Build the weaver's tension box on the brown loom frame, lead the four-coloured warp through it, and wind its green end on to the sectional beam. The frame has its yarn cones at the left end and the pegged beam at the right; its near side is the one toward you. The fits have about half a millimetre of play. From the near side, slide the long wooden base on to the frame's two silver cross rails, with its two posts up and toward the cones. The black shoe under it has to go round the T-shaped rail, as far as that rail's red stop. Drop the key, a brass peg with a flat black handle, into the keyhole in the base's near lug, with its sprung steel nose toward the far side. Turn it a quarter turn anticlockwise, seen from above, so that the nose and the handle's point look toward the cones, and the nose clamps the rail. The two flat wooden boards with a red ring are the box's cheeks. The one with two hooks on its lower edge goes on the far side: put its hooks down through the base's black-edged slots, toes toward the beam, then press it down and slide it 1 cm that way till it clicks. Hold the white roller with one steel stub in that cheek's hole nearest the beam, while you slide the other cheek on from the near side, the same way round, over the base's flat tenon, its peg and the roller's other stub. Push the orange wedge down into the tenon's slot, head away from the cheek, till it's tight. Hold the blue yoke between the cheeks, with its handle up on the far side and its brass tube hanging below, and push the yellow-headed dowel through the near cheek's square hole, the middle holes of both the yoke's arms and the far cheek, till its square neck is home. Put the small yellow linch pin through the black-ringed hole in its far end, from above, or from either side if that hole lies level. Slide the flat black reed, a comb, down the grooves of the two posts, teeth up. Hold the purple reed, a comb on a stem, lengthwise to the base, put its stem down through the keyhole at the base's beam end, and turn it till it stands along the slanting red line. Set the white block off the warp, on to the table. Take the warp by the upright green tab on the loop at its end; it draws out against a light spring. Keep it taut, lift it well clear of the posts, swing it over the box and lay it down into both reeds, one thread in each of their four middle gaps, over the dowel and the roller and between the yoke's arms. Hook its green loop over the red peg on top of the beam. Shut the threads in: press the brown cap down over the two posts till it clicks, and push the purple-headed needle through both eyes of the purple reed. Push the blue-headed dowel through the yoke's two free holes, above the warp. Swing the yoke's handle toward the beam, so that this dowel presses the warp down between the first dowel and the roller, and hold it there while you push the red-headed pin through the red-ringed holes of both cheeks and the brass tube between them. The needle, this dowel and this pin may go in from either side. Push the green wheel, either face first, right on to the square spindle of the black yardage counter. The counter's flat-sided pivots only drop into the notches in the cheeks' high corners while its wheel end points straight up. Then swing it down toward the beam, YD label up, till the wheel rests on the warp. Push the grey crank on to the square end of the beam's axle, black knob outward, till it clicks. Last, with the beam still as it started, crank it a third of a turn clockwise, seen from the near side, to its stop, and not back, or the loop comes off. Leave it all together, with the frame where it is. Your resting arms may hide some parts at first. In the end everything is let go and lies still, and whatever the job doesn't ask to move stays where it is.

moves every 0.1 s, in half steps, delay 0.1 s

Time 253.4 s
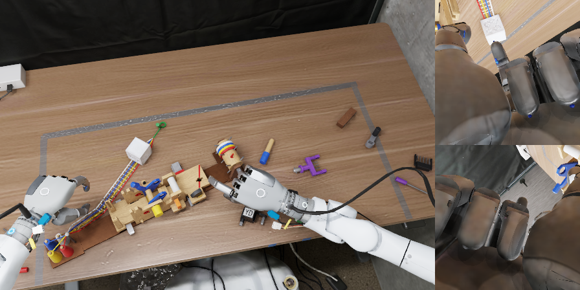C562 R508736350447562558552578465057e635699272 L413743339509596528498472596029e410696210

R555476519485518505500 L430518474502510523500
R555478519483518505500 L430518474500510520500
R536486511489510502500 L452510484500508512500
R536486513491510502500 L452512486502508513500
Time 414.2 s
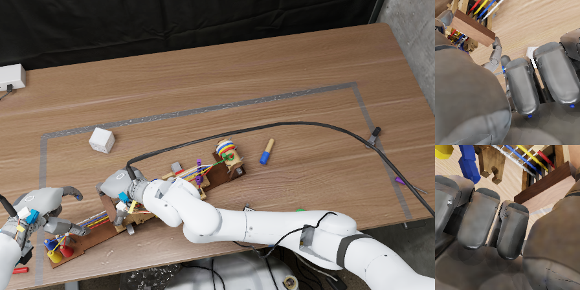C562 R434754339485598488547497412073e560710306 L419734326526596497462514592078e409689200

R500506498
R498506498
R500506498
R500506498
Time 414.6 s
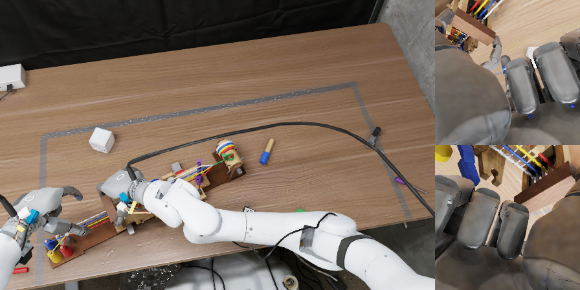C562 R434754339484598488547497412073e560711306 L419734326526596497462514592078e409689200

R500504498
R500504498
R500504498
R500504498
R500504498
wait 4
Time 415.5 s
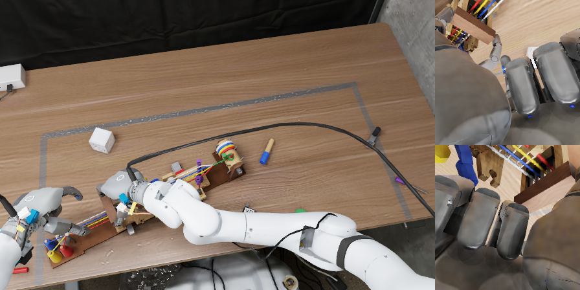C562 R434755338484598488547497412073e560711305 L419734326526596497462514592078e409689200

hold
R500502500
R500504500
R500504500
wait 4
R500502498
R500504498
R500506498
R503506496500498500490
R503506496
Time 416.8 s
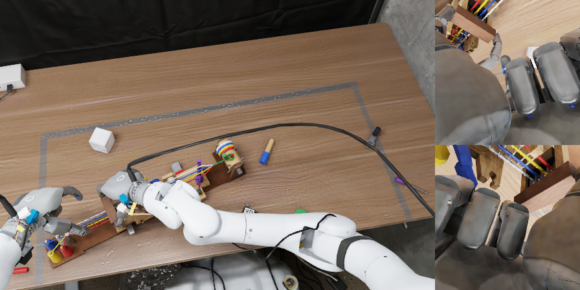C562 R434755338484598488547497412073e560711305 L419734326526596497462514592078e409689200

R503508495
R503508496
R503508496
R503506496
R503506496
R503508496
R503508496
R503506496
R503506496
R503510495498498498490
R506512493497498495490
R508514491
R510518492497498495490
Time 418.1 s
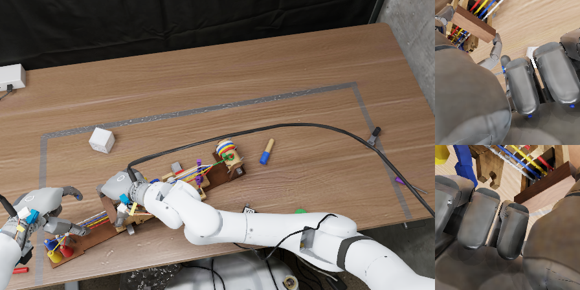C562 R434755338484598488548497412073e560711305 L419734326526596497462514592078e410689200

R508518491
R508516491
R508516491
R508516491
R508516491
R508516491
R508516491
R508516491
R510518492
R510520492497500495490
R510522490497500495490
R512524490497500493490
R512522490497500493490
R512522490495500495490
R509518494
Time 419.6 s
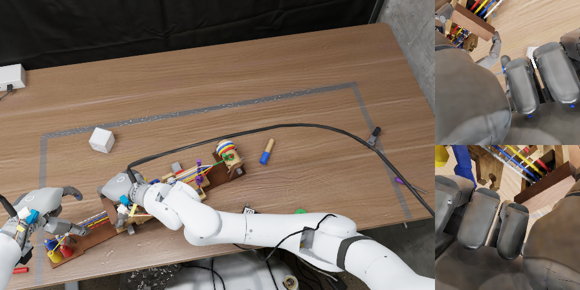C562 R434756338485598489548497412073e560711305 L419734326526596497462514592078e410689200

R509518494
R509516494
R509516494
R509516494
R509516494
R509518494
R511520494
R511522494
R511522494
R511522494
R511522494
R511522494
R511522494
R511522494
R511522494
R511522494
R511522494
R507514497498500498514
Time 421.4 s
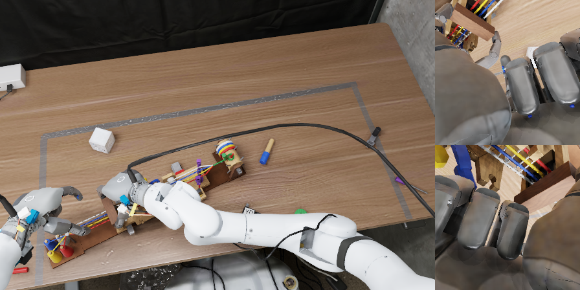C562 R434756338485598488548497412073e560711305 L419734326526596497462514592078e410689200

R502504500500500500512
R502504498500500500521
R501498496500500500515
R498490498500500500507
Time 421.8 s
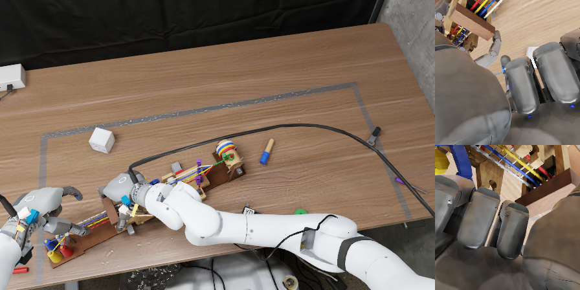C562 R435758338486598488547496412090e560711305 L419734326526596497462514592078e410689200

R498486502
R495488503
R495488503
R495490503
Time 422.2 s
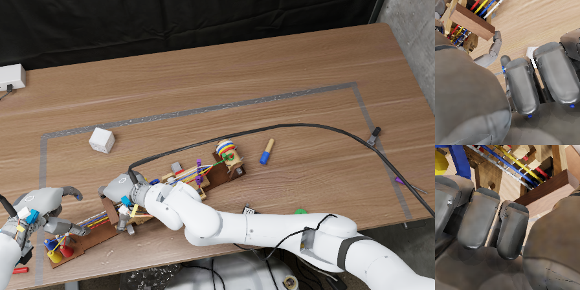C562 R435757337486598487547495412091e560711305 L419734326526596497462514592078e410689200

R497490504
R497490504
R498494502
R500496502
hold
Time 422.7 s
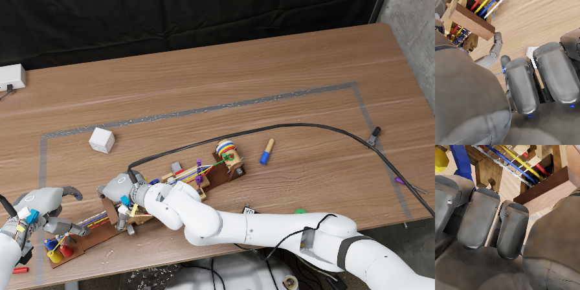C562 R435757337486598488548496412091e560711305 L419734326526596497462514592078e410689200

hold
hold
hold
R504470501
R505442503
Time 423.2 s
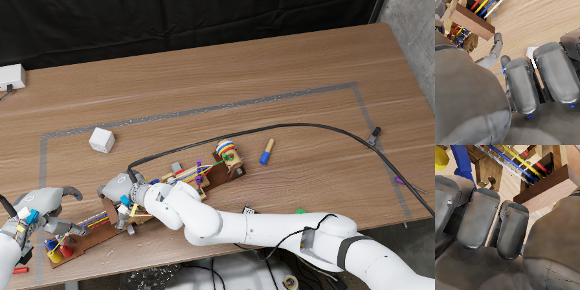C562 R435755337486598487547495412091e561710306 L419734326526596497462514592078e410689200

R534422513
R565422521
R588428528
R593428525
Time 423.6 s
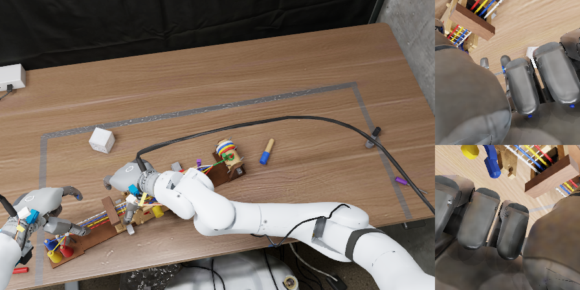C562 R446741340486598487548495412091e569708310 L419734326526596497462514592078e410689200

R583442521502500502460
R572456519502500502460e563498503
R566466515500500500469e556498497
R544480507498500500485
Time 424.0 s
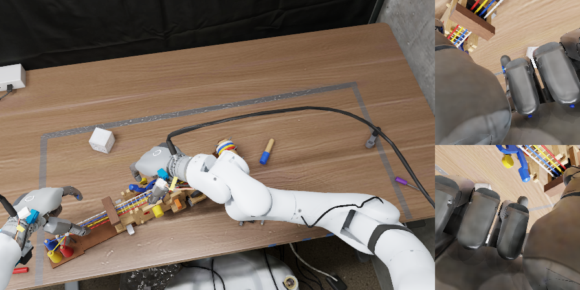C562 R462731344486598488548496412042e582706313 L419734326526596497462514592078e410689200

R545480509
R558478508
R570474516
R547482512
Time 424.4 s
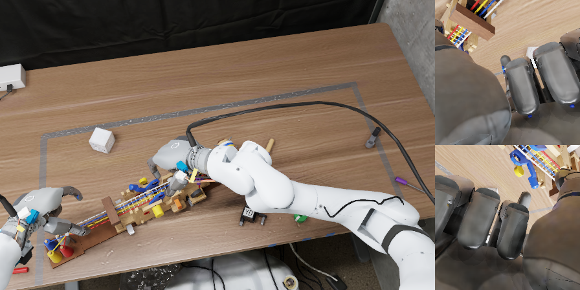C562 R472726346485598487548496412035e591704312 L419734326526596497462514592078e410689200

R549486510
R560484506e563480492
R573480515e573474490
R550484516
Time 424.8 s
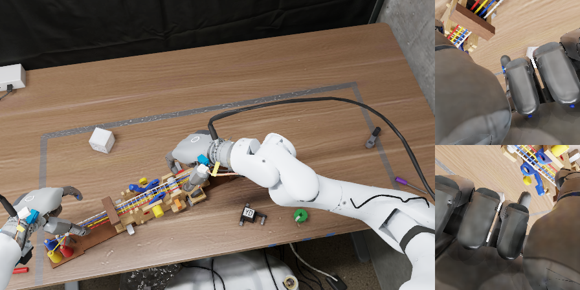C562 R483723347486598486548495412035e601702311 L419734326526596497462514592078e410689200

R550488514
R562490508
R574486517
R550490514
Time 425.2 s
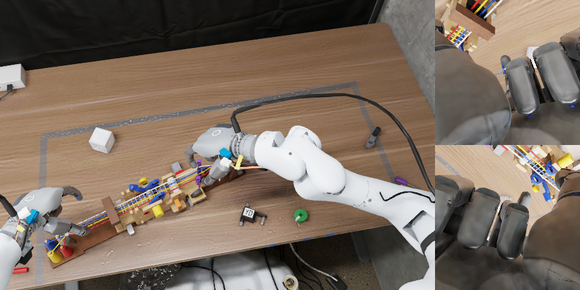C562 R495720350486598487548495412035e612698308 L419734326526596497462514592078e410689200

R551492512
R562494508
R576492517
R553494513
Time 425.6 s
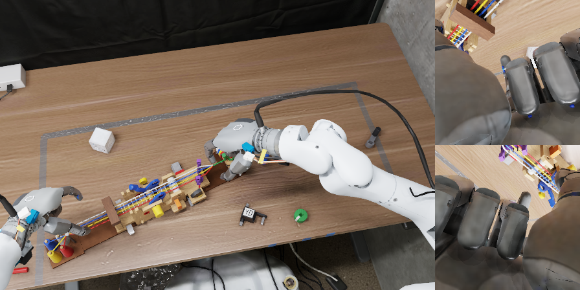C562 R506718352485598487548495413035e621694302 L419734326526596497462514592078e410689200

R553498511502506498500
R564498509502508498500
R577498514503510496500
R551500508500508498500
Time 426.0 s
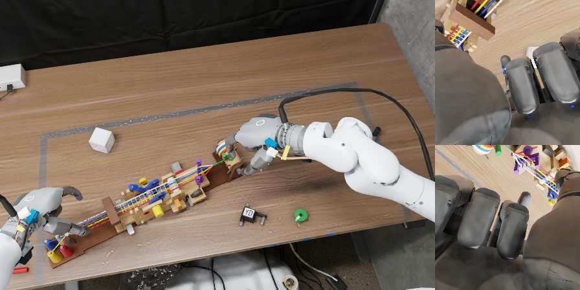C562 R518717354486598489544496410035e630688295 L419734326526596497462514592078e410689200

R552504506501510496500
R562504506501512496500
R575504511501514494500
R554504507501508496500
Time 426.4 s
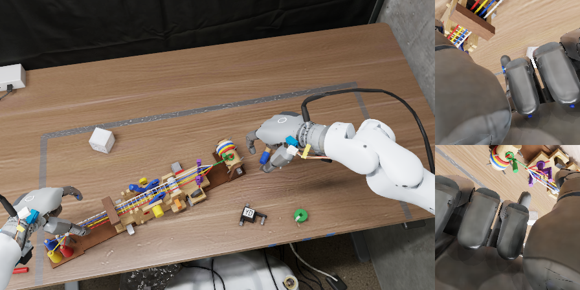C562 R529717356487599491536496407035e637684288 L419734326526596497462514592078e410689200

R552508504501508496500e513512458
R564510507501512496500e510526449
R574510509500516498500
R552508504500510498500
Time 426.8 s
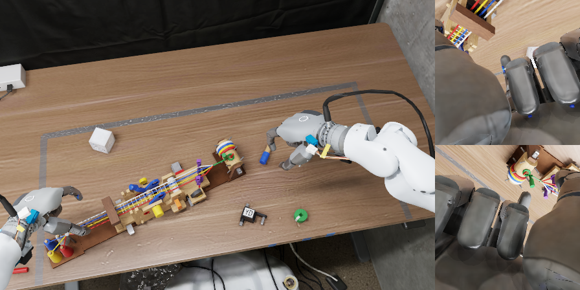C562 R541717358489599494530498405035e640684279 L419734326526596497462514592078e410689200

R553512503498510498500
R564514505499512496500e503530456
R576516509499516496500e500532449
R548512504500510500500
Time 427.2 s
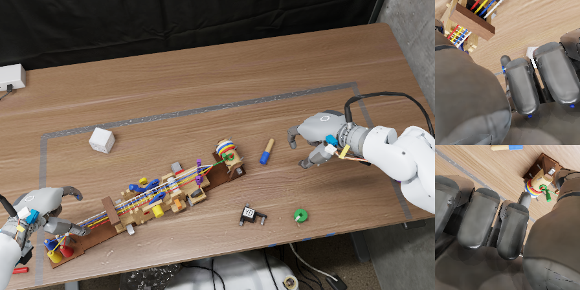C562 R553719360492600495522497402035e641687271 L419734326526596497462514592078e410689200

R550514504500510498500
R562516504501512496500
R574520507501514496500
R550516504498510498500
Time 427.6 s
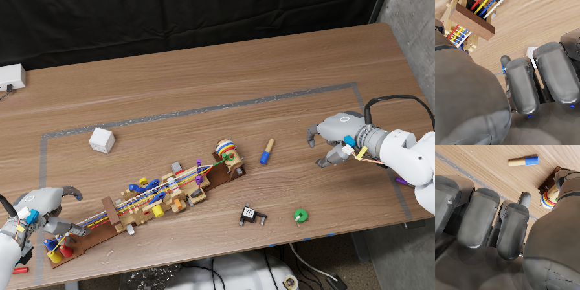C562 R564721362493600498514499401035e641691264 L419734326526596497462514592078e410689200

R551518502498510498500
R562520506501512496500
R572526506501516496500
R549518502498510498500
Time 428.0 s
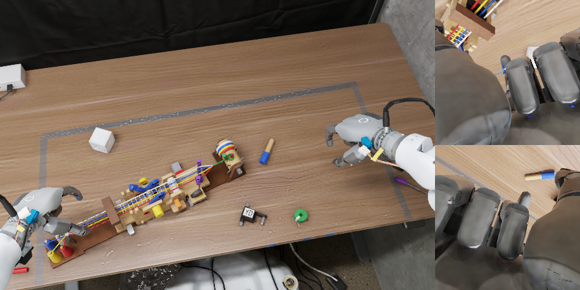C562 R576724363496600499506500400035e641693258 L419734326526596497462514592078e410689200

R547520501498510498500
R560524504501512496500
R570532506501516496500
R547524501500510498500
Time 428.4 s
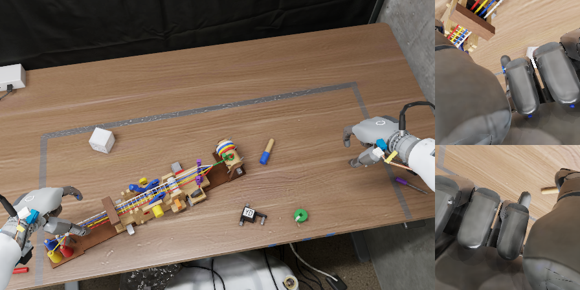C562 R587728365499600500497500400035e641694252 L419734326526596497462514592078e410689200

R545524501500510498500
R556530503501512496500
R567536503501516496500
R545528501500510498500
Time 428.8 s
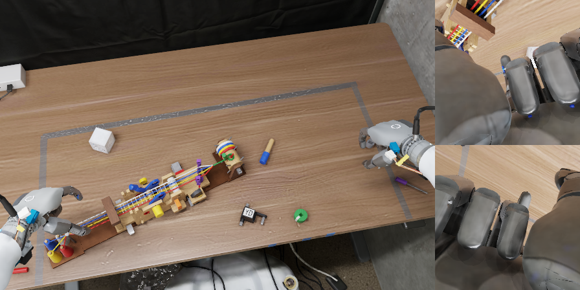C562 R598733366501600502489502401035e640696247 L419734326526596497462514592078e410689200

R543530501500510498500
R555536503501514496500
R563544503499516496500e488518479
R541532500498510498500e490514488
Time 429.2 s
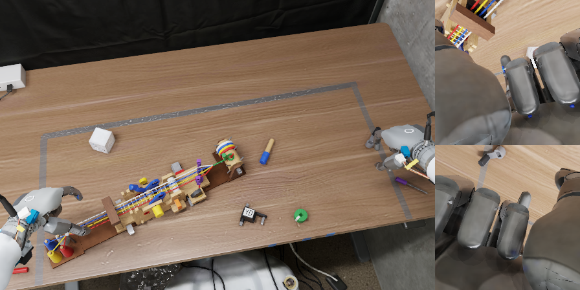C562 R609739367505600503480504402035e639697244 L419734326526596497462514592078e410689200

R535534499500510500500
R546542503503512496500
R557556499501516496500
R535542497498510500500
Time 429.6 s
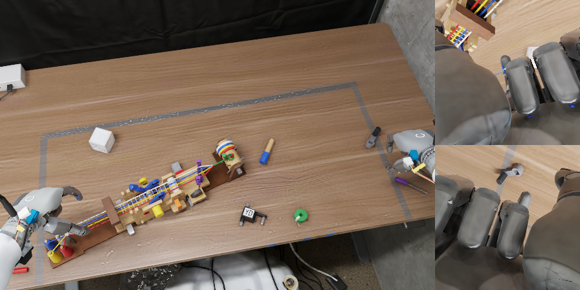C562 R618745368508600505472507404035e637699241 L419734326526596497462514592078e410689200

R531544496498510500500
R541550500501514496500
R547562497501518496500
R527546495498510498500
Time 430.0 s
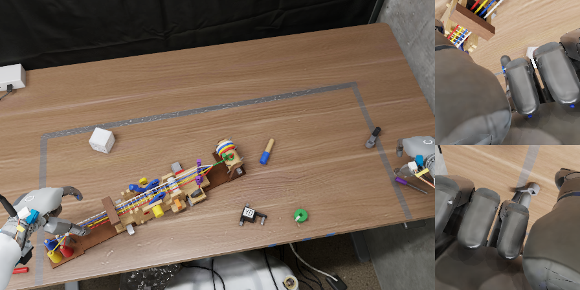C562 R627754369511599505463509407035e636701240 L419734326526596497462514592078e410689200

R524548495498510498500
R531550500501512496500
R527556495500512498500
R519546496500510500500
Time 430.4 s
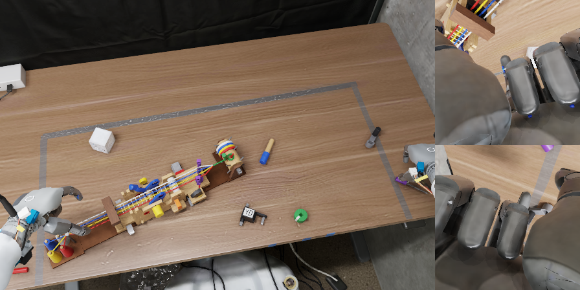C562 R633762369514599504456510411035e634704239 L419734326526596497462514592078e410689200

R509528498500506500500
R504524499
R502524500500502500500
R502528498
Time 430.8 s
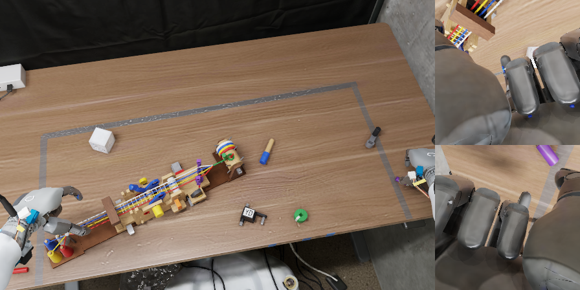C562 R635767368514599504453511412035e632705239 L419734326526596497462514592078e410689200

R500524498
R502520498
R500520498500502500500
R500518500
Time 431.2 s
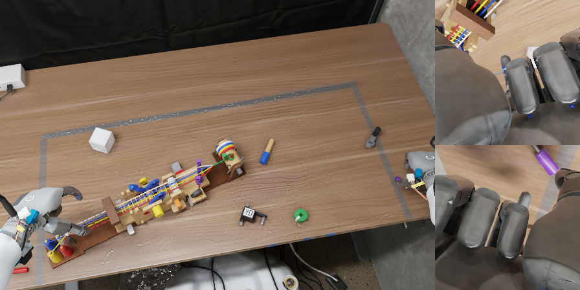C562 R636771369515599504452511413035e632706239 L419734326526596497462514592078e410689200

R498520498
R500514498
R498508498
R496504499
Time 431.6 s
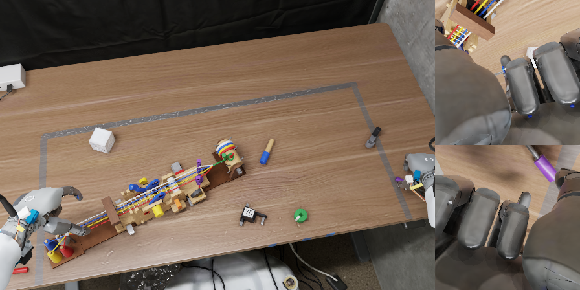C562 R636773368514599504452511413035e631707239 L419734326526596497462514592078e410689200

R496504499
R496504499
R496504499
hold
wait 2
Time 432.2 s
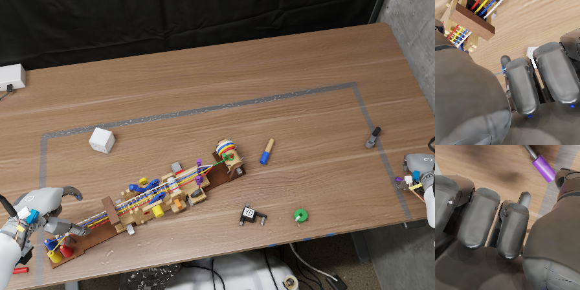C562 R636773368514599504452511413035e631707240 L419734326526596497462514592078e410689200

hold
R502512500500498500494
R502524502500496500494
R502526500
R500520500
R500516500
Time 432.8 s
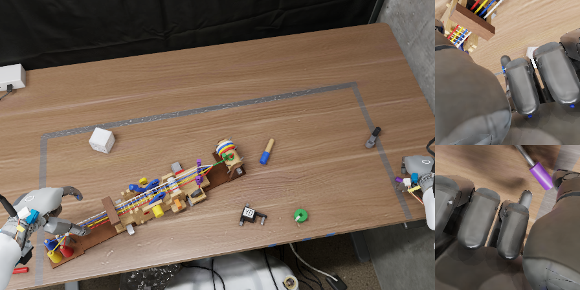C562 R636777369514599504453511412030e631708240 L419734326526596497462514592078e410689200

R500516500
R502516500
R502510500
R500508500500500500491
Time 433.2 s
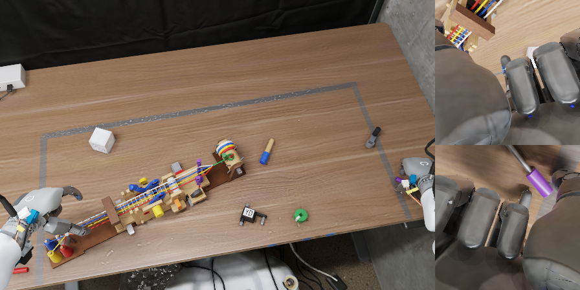C562 R637780369514599505454511412030e630708241 L419734326526596497462514592078e410689200

R500510500500500500491
R500508498
R500508498
R501506496498500500480
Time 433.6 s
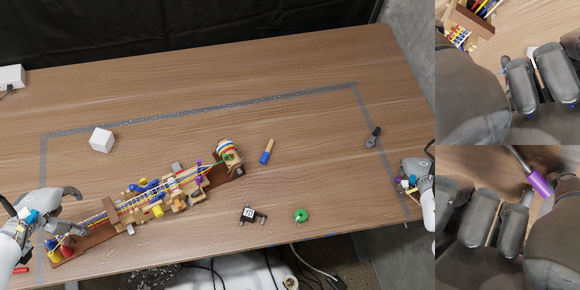C562 R637780369514599505454511412021e630708241 L419734326526596497462514592078e410689200

R501506496498500500480
R501502496498500500492
R501502496498500500492
R501502496500500500492
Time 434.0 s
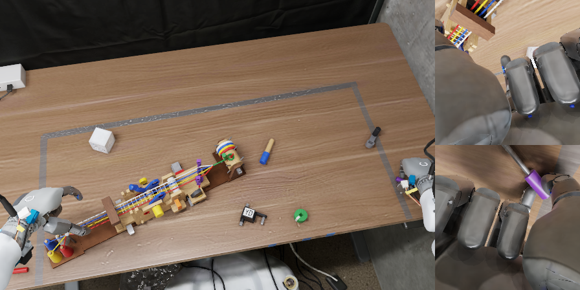C562 R637781369514599505454511412011e630709241 L419734326526596497462514592078e410689200

hold
hold
hold
hold
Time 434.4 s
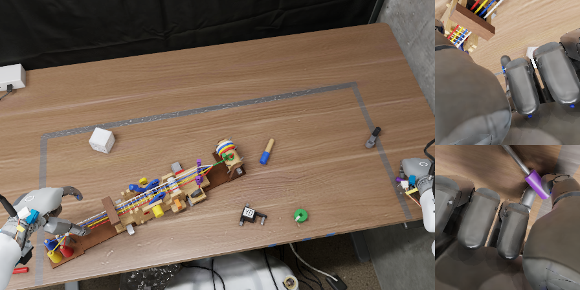C562 R637781369515599505454511412011e630708240 L419734326526596497462514592078e411690199

R500472498 L525508499506500493500
R500444498 L552516496513500486500
R483426505506488501492 L569524490516500483500
R464428507510478502492 L572526488514500480500
R461442502510478500492 L565524491514500482500
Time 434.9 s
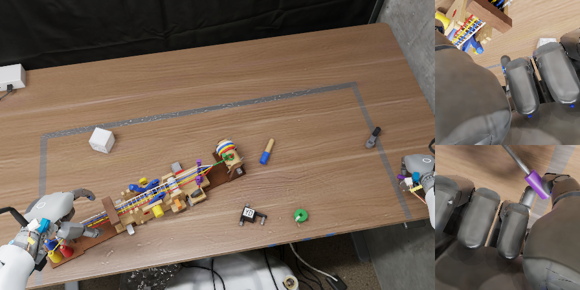C562 R632771368512599507460511409011e632705238 L430736325536593507463508593078e416694194

R459446500510478500492 L565524491513498484500
R449446498510476502492 L569524490514498482500
R449446498510476502492 L574524488514500480500
R448450496510476502492 L569524490514500482500
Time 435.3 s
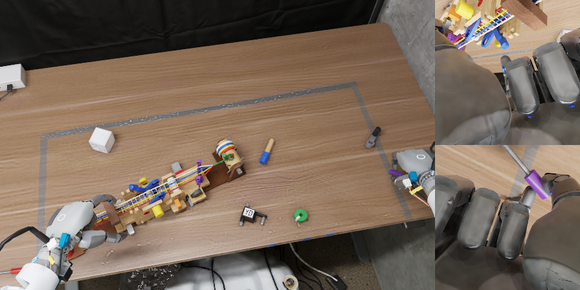C562 R622761367509599515475516404011e635701234 L442740324546587518462501593078e425699188

R444454495510476502492 L567524491514500482500
R442454494510476502492 L567522491514500482500
R466470497508484502492 L540518492508500489500
R464472497508486502492 L534514493506500491500
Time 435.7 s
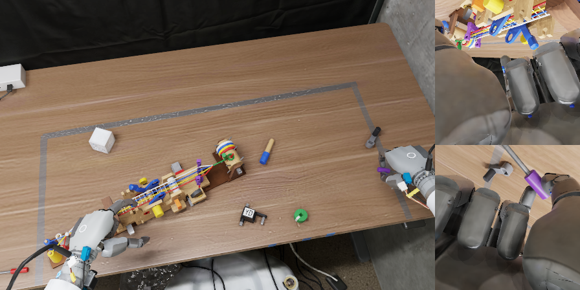C562 R612754366505598521490521403011e636698232 L454744323555580526462496592078e432703185

R448468494508480502492 L533512497508498491500
R433460490509476504492 L544516495509500487500
R460472496508486502492 L529512496506500491500
R458476494508486502492 L513508497
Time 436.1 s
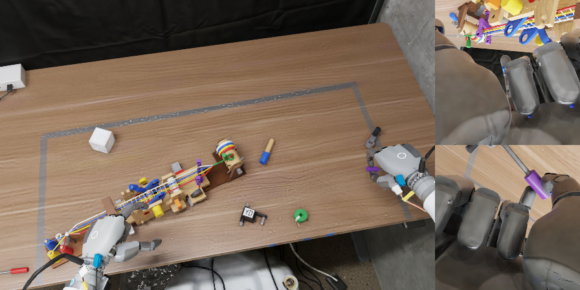C562 R602749364500597526502526403011e637696231 L460746322559575530461494592078e435704184

R443472490508480502492
R431466488510476502492
R456476495506484501492
R456480493506484501492
